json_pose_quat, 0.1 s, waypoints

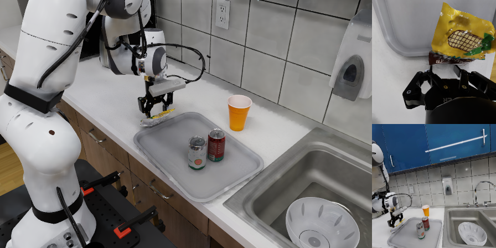R 496 226 22, -2 -2 -100, -98 17 2, 70. Camera -140 -603 724, 56 59 -58, 72 -69 0
{"arm": {"position": [0.496, 0.226, 0.022], "rotation": [0.015, 0.643, -0.766, 0.000], "gripper": 0.070}}

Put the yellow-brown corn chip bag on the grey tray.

{"arm": {"position": [0.473, 0.181, 0.034], "rotation": [0.003, 0.648, -0.761, 0.000]}}
